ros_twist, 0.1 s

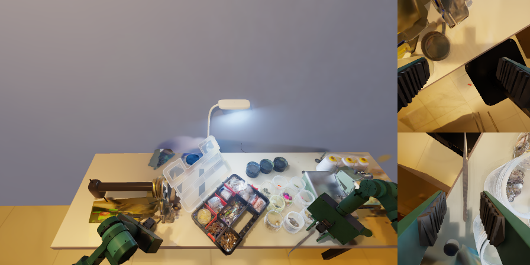R 317 -458 74, -14 22 -97, 86 52 -1, 38. L 287 189 117, 22 -13 -97, -50 -86 0, 80. Base. Camera 58 -1 899, 71 1 -71, 1 -100 -1

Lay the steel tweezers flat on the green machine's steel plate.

right_twist: {linear: {x: 0.001, y: -0.002, z: -0.021}, angular: {x: 0.00, y: 0.00, z: 0.00}}
right_gripper: {position: 0.038}
left_twist: {linear: {x: 0.000, y: 0.000, z: 0.000}, angular: {x: 0.00, y: 0.00, z: 0.00}}
left_gripper: {position: 0.080}
cmd_vel: {linear: {x: 0.000, y: 0.000}, angular: {z: 0.00}}
